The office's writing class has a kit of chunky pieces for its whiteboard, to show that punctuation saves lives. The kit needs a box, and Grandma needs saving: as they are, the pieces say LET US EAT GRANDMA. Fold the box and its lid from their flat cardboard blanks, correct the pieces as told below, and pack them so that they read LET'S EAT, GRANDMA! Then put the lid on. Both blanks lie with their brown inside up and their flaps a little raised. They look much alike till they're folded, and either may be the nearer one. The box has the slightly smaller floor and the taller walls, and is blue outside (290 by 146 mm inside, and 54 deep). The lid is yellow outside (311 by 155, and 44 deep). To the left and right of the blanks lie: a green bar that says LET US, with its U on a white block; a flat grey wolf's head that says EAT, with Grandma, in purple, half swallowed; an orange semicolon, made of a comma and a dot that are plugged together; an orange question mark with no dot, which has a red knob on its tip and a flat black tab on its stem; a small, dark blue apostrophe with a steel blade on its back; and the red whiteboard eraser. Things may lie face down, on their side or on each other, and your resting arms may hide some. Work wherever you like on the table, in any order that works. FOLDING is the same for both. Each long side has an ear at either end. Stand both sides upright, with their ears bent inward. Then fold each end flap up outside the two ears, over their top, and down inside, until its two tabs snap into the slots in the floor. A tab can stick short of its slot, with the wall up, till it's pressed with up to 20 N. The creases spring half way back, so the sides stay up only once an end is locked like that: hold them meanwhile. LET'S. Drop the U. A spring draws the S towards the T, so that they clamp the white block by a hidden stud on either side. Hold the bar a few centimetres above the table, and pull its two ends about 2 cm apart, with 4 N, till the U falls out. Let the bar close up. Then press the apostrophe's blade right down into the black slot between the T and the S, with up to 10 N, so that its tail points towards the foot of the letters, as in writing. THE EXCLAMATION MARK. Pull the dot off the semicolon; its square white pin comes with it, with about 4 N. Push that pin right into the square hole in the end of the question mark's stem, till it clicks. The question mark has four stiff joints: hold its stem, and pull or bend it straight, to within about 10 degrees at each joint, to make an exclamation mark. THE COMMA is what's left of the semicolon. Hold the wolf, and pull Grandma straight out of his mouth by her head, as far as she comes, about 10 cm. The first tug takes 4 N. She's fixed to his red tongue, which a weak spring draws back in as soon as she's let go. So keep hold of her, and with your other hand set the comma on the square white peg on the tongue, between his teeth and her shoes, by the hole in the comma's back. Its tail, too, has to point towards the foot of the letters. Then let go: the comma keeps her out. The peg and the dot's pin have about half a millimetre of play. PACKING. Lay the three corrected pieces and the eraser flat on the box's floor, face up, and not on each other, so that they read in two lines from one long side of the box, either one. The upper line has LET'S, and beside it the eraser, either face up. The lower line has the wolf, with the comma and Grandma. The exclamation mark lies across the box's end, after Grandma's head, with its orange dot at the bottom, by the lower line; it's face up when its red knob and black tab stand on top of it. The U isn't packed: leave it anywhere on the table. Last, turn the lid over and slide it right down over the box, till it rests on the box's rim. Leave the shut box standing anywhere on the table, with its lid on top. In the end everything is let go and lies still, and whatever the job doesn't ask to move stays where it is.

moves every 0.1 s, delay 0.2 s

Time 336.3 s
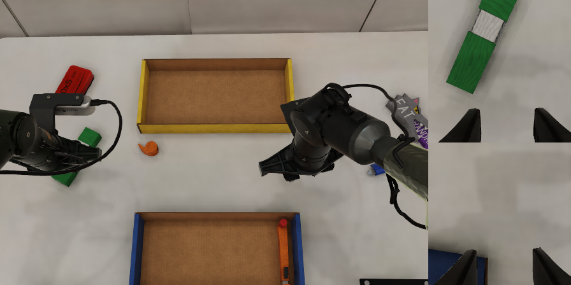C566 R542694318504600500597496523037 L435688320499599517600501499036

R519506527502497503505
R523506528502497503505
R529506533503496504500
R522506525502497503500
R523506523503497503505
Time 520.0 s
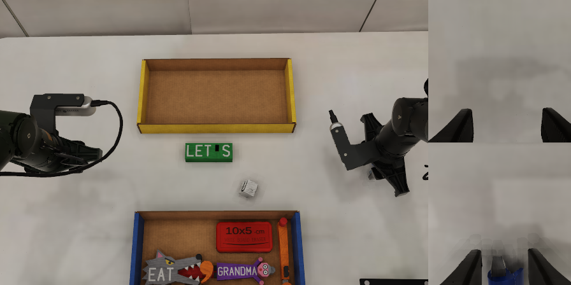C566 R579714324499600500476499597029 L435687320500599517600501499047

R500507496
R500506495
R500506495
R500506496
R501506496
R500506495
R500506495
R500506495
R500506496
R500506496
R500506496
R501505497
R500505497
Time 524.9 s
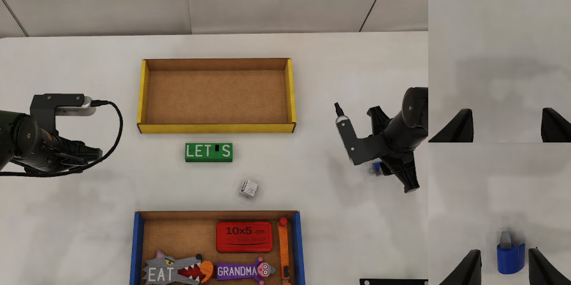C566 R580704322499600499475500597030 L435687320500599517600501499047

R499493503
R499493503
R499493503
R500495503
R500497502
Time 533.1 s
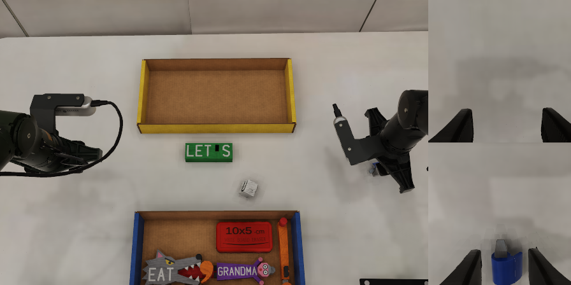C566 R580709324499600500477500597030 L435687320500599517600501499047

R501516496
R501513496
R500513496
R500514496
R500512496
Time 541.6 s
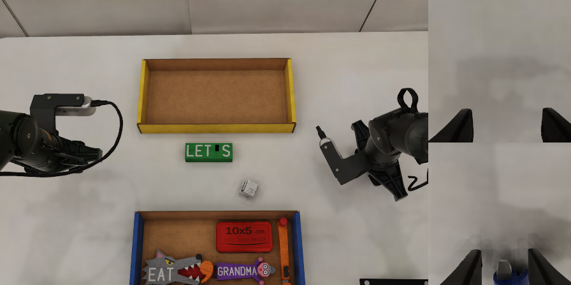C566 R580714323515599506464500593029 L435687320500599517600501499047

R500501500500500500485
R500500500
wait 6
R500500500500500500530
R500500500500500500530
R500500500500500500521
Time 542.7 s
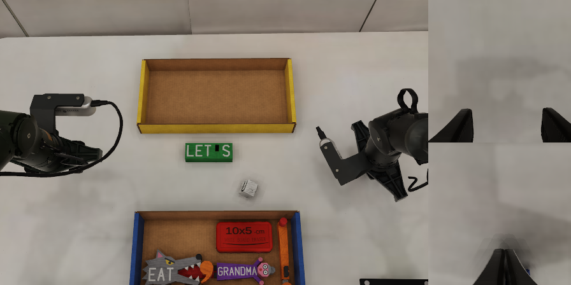C566 R580714322515599506464500593009 L435687320500599517600501499047

hold
hold
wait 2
R498487499
R496473498
R494461498
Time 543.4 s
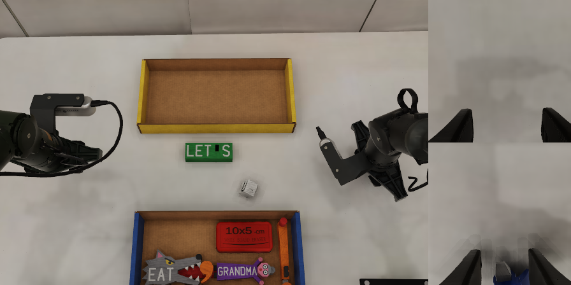C566 R580713322515599506464500593030 L435687320500599517600501499047

R492456498
R492468500
R494482500
R496492500
R496494501
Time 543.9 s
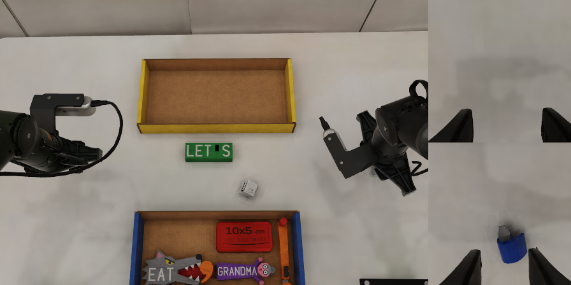C566 R579702322516599506465500594030 L435687320500599517600501499047

R496494502
R496495502
R496495502
R496495502
R496495502
R496495502
R497495502
R498496502
R499498501
hold
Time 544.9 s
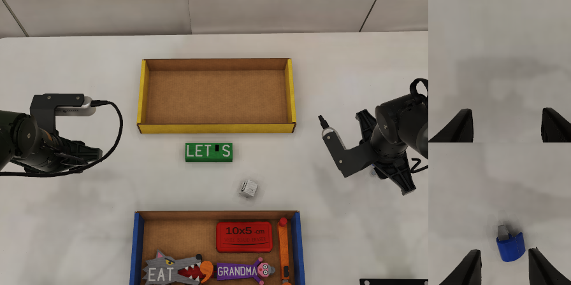C566 R579701322515599506464500593030 L435687320500599517600501499047

hold
R502509500498495504500
R505519501496489509500
R507526501495487510494
R507528501495489508494
R506523500496492504500
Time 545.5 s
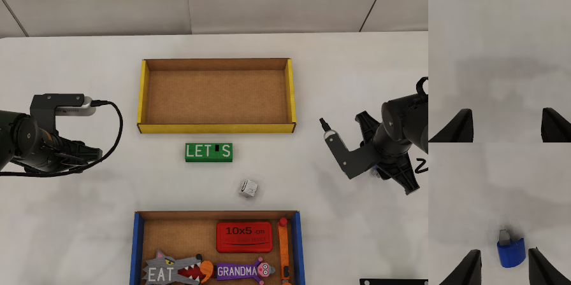C566 R579705322508600503456501590028 L435687320500599517600501499047

R504520500498495502500
R503517501
R503516502
R502515499
R502515498
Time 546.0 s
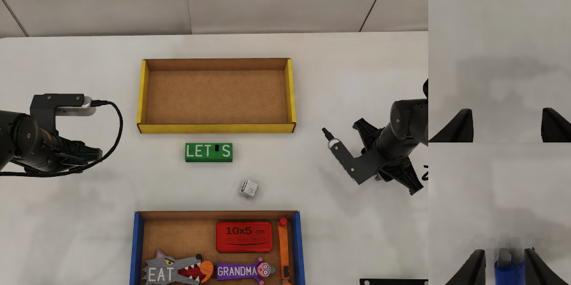C566 R581712323504600501449501586025 L435687320500599517600501499047

R502513496
R502513496
R503513496
R503511496
R503509495
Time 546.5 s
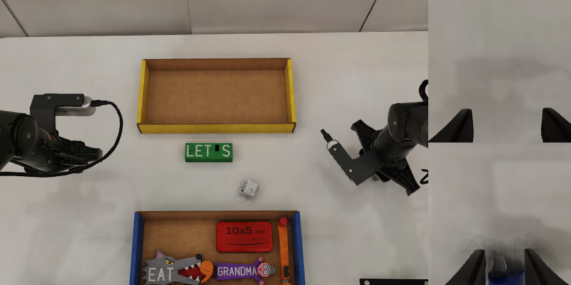C566 R581715323503600501449501586025 L435687320500599517600501499047

R502507495
R502506495
R502506495
R502506495
R502506495
R502506495
R502505496
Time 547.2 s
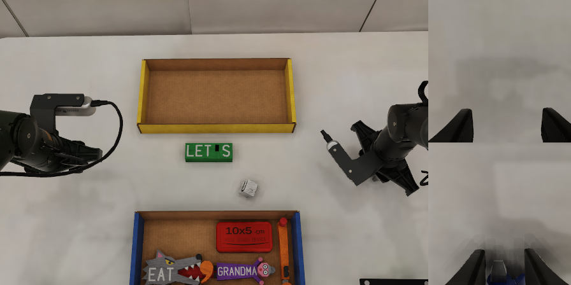C566 R581716323503600501450501586025 L435687320500599517600501499047

R501503497
hold
hold
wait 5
R500501499499500500476
R501501500499500500476
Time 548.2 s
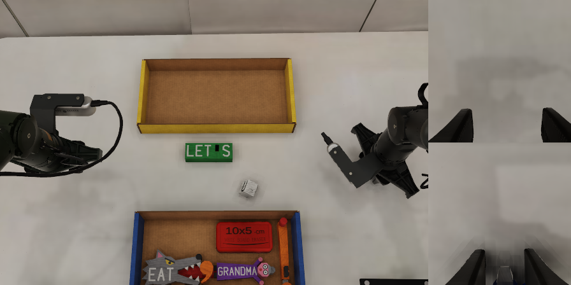C566 R581716322503600500450501586025 L435687320500599517600501499047

R501501499499500500489
R501501498498500500492
R501501498498500500492
R501501498498500500492
R501501498
R501501498
R501501498
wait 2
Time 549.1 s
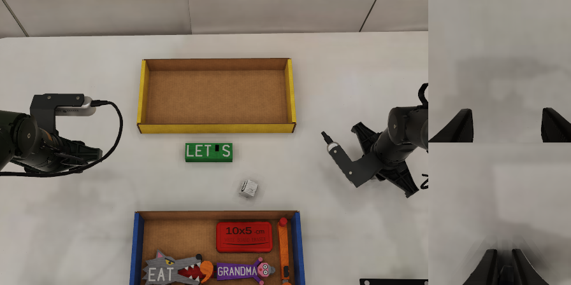C566 R581717323503600501450500586009 L435687320500599517600501499047

hold
hold
hold
R498485499
R495469499
R487466501501513503492
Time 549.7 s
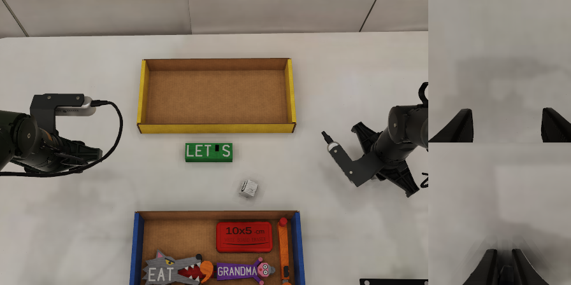C566 R582716321503600498450504586009 L435687320500599517600501499047

R479467509505527505492
R471476512505537507492
R467483513504540508492
R465485513504541508492
R464486513503541509492
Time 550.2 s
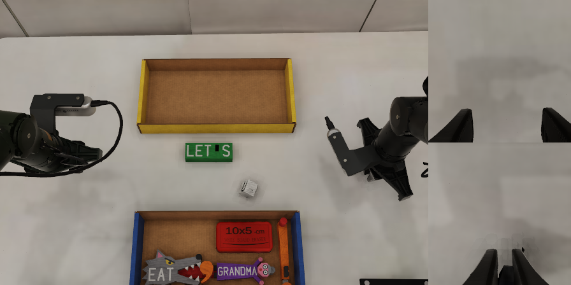C566 R574710320496600494487505599009 L435687320500599517600501499047

R463486513502541509492 L524500497496501491500
R463485514501541509492 L548500495492502481500
R463485513500541509492 L566500494489503474496
R462485512498541509492 L574498494489504471500
R462485511497540509492 L574493496491504470495
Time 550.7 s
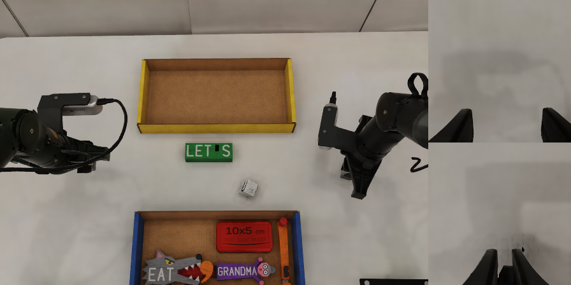C566 R561708321485599495542512590009 L448688319518598509598482498045

R462485511496540509492 L575489497492504469500
R463485511495540510492 L574481501494503468500
R463484511494540510492 L573476503495503467500
R463484510493540510492 L570470508496501467494
R462483510492540509492 L568466511498501467494
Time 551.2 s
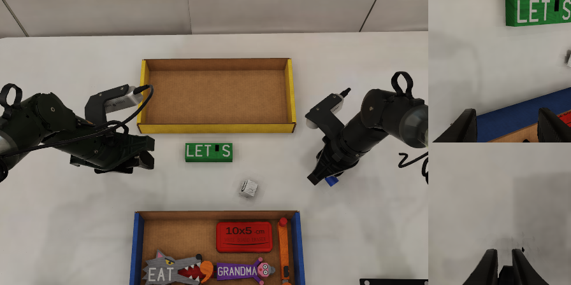C566 R548706321472596494581527552009 L476684319556583499583444499040

R462483509491539509492 L547474508499500477500
R463482509491539509492 L526483504500501487500
R464482509490538509492 L511491500500501494500
R464481509489538509492 L506495499500501497500
R464480509488538510492 L505495499
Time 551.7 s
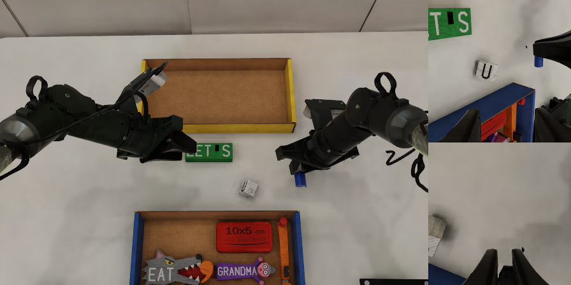C566 R537703321462593495593538502009 L489678322573568499568427501037

R464480508487538510492 L504496498
R464480507485537510492 L504496498
R465480507484536509492 L504496499
R465479506484536509492 L504496498
R465479505483535509492 L504496499
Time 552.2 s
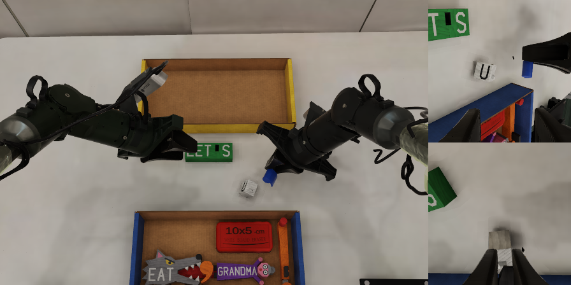C566 R524700322451587495572538442009 L490678322573568499568427501037

R466478504482535509492 L504496498
R466478504481535509492 L504496498
R467478503480534509492 L504496499
R467478502479533509492 L504496499
R467477501478533509492 L504496498
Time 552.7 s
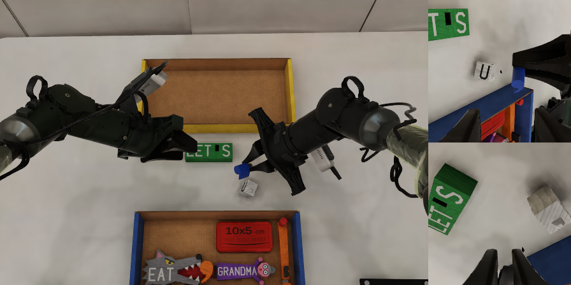C566 R514696321443582496536521409009 L490678322573568499568427501037

R467477501477533509492 L504496498
R476480502486522507492 L504496499
R484483503494512505492 L504496499
R490486504501504503492 L504496498
R492487504503501502492 L504496498
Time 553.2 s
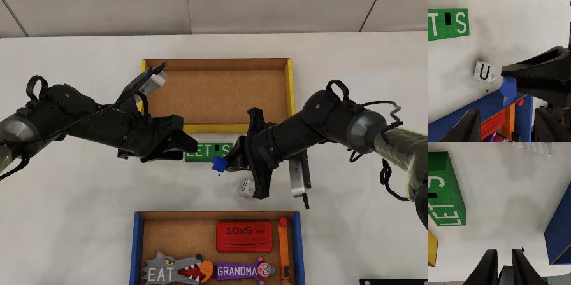C566 R506693320436577496499494400009 L490678322573568499568427501037

R493487505503501502492 L504496498
R493487505503501502492 L504496499
R493487505504501502492 L504496499
R493488504504500502492 L504496498
R493488504504500502492 L504497499
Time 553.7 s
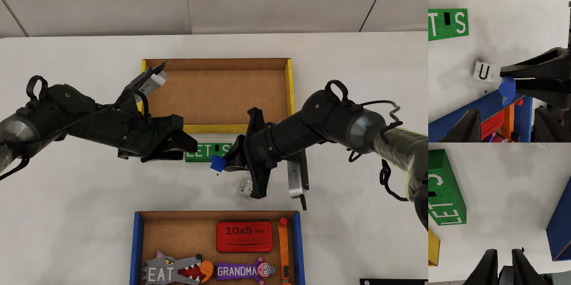C566 R506693320436577496498493400009 L490678322574568499568426501037

R493488504504500502492 L503497499
R493488504504500502492 L503497499
R493488504504500502492 L503497499
R495488505503501502492 L503497499
R495488505503501502492 L503497499
R495489505503501502492 L503497499
R496489505503501502492 L503497499
R496489504503501502492 L502498500
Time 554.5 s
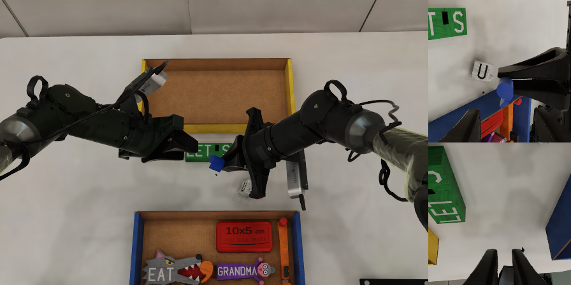C566 R506693320436576496499494400009 L490677322574567499567426501037

R496489504503500501492
R496489504503500501492
R496489504503501502492
R496490503503500501492
R496491503504500501492
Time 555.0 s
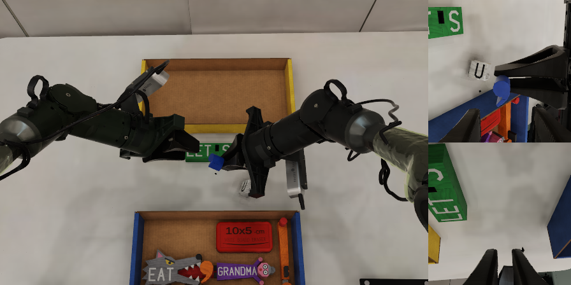C566 R505692321435576496498494400009 L491677322575567498567425501037

R496491503503500501492
R497490503503500501492
R497490503503500501492
R497491503503500501492
R497491504504500501492
R497490503504500501492
R497490503503500501492
R497491504503500501492
R497491504503500501492 L508508500495499498500
R497490504504500501492 L515515500491498496500
R497490503504500501492 L518518500490498495500
R497491503503500501492 L517516500493498496500
R497491503503500501492 L514511500497499498500
R497491503504500501492 L512509500
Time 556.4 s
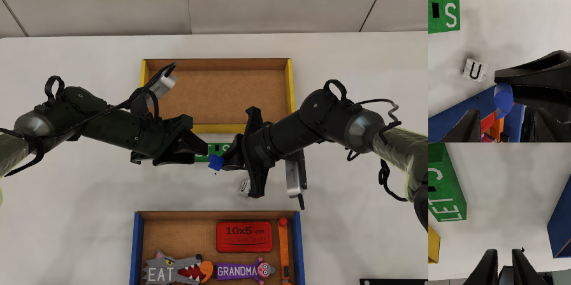C566 R505692320435576496498494400009 L496682322577563493563423509037

R497491503504500501492 L509508502
R497491503503500501492 L507508503
R497491504503500501492 L506507503
R497491503503500501492 L504505503
R497491503503500501492 L504505503
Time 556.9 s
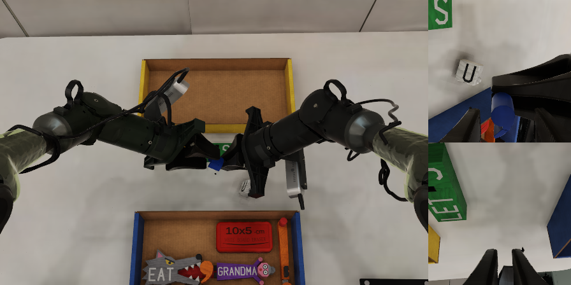C566 R505692320435576496498494400009 L500686321578562492562422510037

R497491503503500501492 L505506503
R497491503504500501492 L503505503
R497491504504500501492 L501503503
R497491504503500501492 L499502503
R497490503503500501492 L499501502
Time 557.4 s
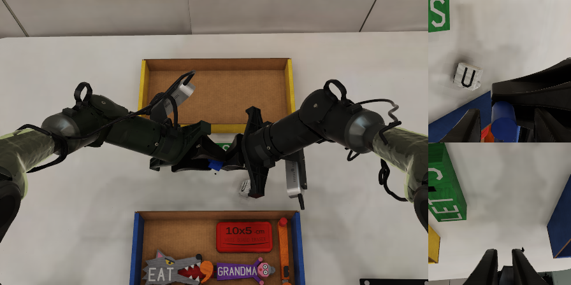C566 R505692320435576496498494400009 L502687321578562492562423510037

R497490503503500501492 L499501502
R497491503504500501492 L499501502
R497491503504500501492 L499501502
R497491503503500501492 L499501502
R497491503503500501492 L499501502
R497491504503500501492
R497491503504500501492
R497491503504500501492
R497491503503500501492
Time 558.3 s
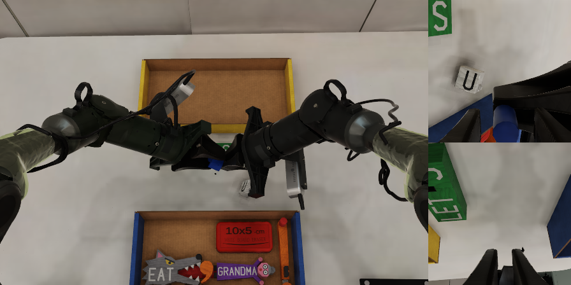C566 R505692320435576496498494400009 L502687322578562493563423510037

R497491504503500501492 L500500500500500500464
R497491504503500501492 L500500500500500500464
R497491503503500501492 L500500500500500500479
R497491503503500501492 L501499499500500500486
R497491503503500501492 L501499499500500500486
R497491503503500501492 L501499499500500500486
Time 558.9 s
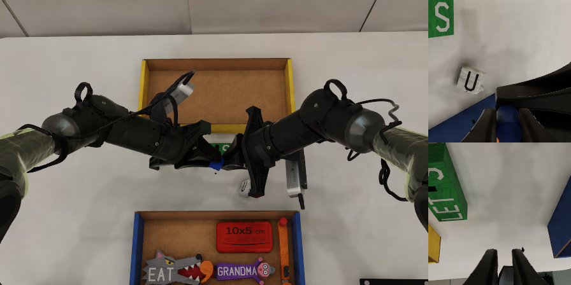C566 R505692321435576496498494400009 L502688322578563493563423510015

R497491503503500501514
R497490503503500501514
R497491503503500501511
R498493502
R499494502
R499494502
R505487502
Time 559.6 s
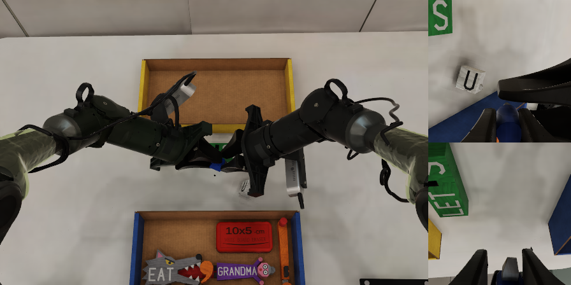C566 R505691321435576497498495400022 L502688321577563493563423509015

R511482502
R513479501
R511485502
R509488501
R509489501
R509488502
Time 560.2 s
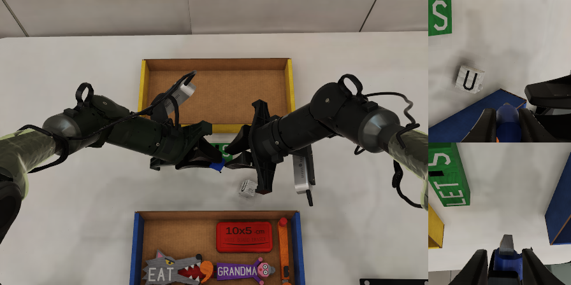C566 R508686321435576497499495400022 L502687321578563493563423510015

R508489502
R508489502
R508490502
R508490502
R506492502
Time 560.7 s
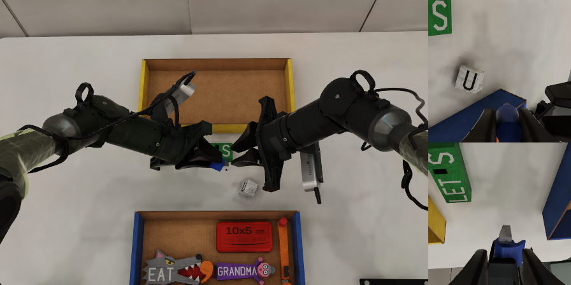C566 R511683321434575497499495400022 L502687321578563493563423510015

R503494502
R502495502
R502496502
R502496502
R502496502
R502496502
R501496502
R501497501
R501498501
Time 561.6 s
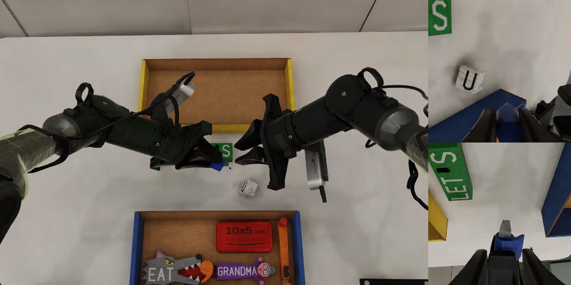C566 R512681321434575498499496400022 L502687321578563493563423510015

hold
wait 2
R514504499509491495500
R527508498517483490500
R538512497522475485500
R542516495522472483500
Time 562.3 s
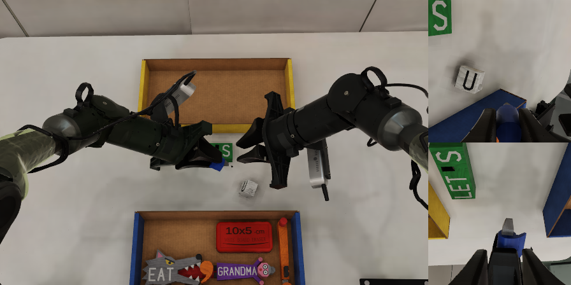C566 R517681321439579500509506401022 L502687321578563493563423510015

R544517496522471482500 L505507495496508509490
R545516496521471482500 L511514490492516517490
R545514497520470482500 L509522491492518527490
R545513498519469481500 L503528492493518533490
R546510498518468481500 L496528504498512537490
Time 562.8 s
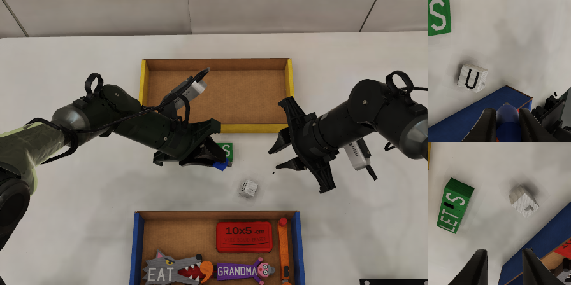C566 R532685319456590502546525415022 L505689321567572482574432505015

R546508498517468480500 L491526515503507539490
R546506499516467480500 L488520527509500539490
R546505499514467480500 L487515536514496537490
R546504499513467479500 L489516540517493532490
R546504499512466479500 L491520541519492527490
